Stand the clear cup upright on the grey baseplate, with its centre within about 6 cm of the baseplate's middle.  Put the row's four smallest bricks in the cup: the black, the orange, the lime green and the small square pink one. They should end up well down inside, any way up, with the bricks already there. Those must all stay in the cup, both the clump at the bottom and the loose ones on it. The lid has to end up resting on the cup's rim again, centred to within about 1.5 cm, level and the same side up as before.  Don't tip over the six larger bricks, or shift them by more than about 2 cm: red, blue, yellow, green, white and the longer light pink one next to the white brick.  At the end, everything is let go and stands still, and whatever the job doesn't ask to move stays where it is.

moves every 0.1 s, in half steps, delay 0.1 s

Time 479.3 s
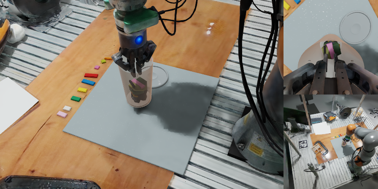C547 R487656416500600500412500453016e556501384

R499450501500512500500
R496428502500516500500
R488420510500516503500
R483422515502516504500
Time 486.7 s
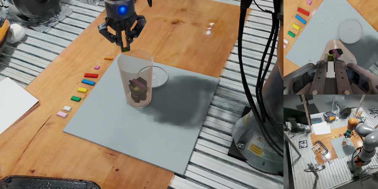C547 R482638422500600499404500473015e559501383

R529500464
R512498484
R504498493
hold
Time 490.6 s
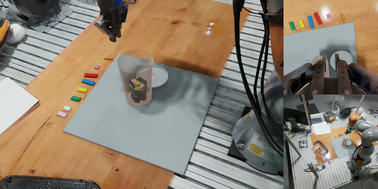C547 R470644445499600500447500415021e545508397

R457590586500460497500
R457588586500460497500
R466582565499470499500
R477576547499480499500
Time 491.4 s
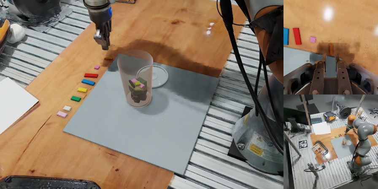C547 R459670467500600500481500402021e528526418

hold
hold
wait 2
R500510500
R500520500
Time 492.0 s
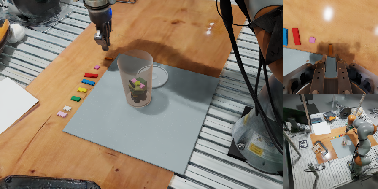C547 R459671467500600500481500402021e527527419

R501540499
R503556497
R507554496
R508546494
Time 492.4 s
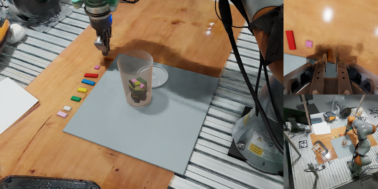C547 R458678468500600500481500402021e525530421

R504530496
R504520496
R501510496
R501504496
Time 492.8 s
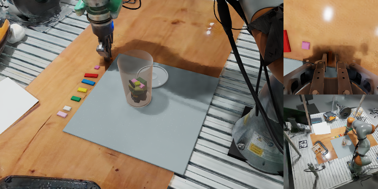C547 R459684468500600500481500402021e523532422

hold
hold
hold
R500500500500500500485
R500500500500502500485
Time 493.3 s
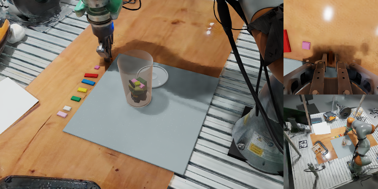C547 R459684467500600500481500402021e523532422

R500500500500500500485
hold
R500488500500498500493
R500478500500498500493
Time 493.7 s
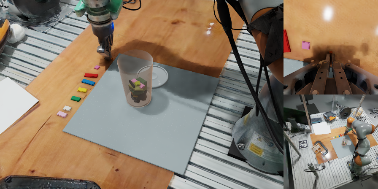C547 R459684467500600500481500402007e523532422

R499448499500500500493
R500426497
R506412479
R517410456
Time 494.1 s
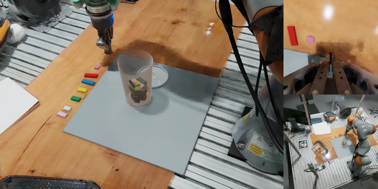C547 R460676466502600500481500402006e526529420

R531406433
R535400425
R537398423
R537398423
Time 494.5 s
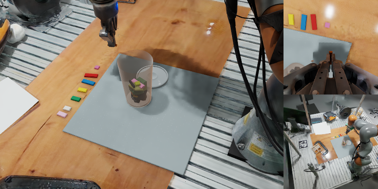C547 R466659455501600500480500402006e536516409

R540408417
R543416411
R550446401
R552470395
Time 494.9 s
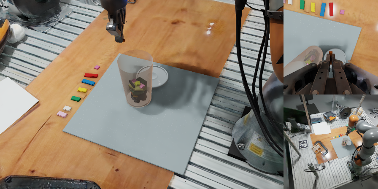C547 R477640436501600500480500402006e553504393

R550490404
R542498418
R528500444
R517498464
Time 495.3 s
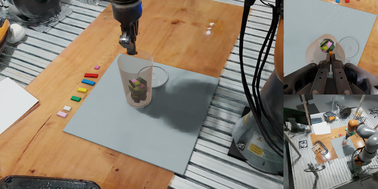C547 R486639419501600500480500402006e564500383

R505498483
R501500493
hold
hold
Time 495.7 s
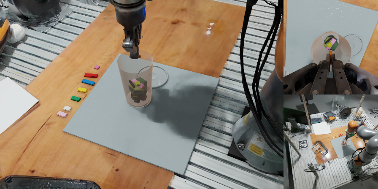C547 R488639416501600500481500402006e566499382

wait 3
R499508499
R499518499
R501540499
R503558500
R506568497
